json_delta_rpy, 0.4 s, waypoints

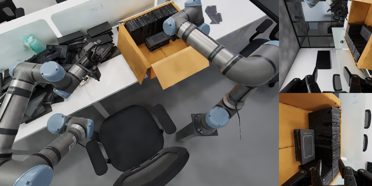R 602 -242 320, 72 36 -59, 53 26 81, 42. L 347 173 462, 85 -53 0, 1 0 -100, 62. Camera -199 -22 1109, 38 0 -92, -3 -100 -2

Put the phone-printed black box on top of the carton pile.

{"done": true}
